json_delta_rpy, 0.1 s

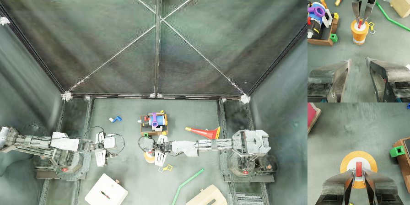R 33 20 133, 9 51 -86, 99 -17 0, 10. L 15 189 228, 9 -64 -76, -99 -16 2, 25. Camera -229 12 1245, 45 0 -89, 2 -100 1

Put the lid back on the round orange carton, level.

{"right": {"position": {"x": 0.8, "y": -0.3, "z": 0.5}, "grip": 0.00}, "left": {"grip": 0.49}}
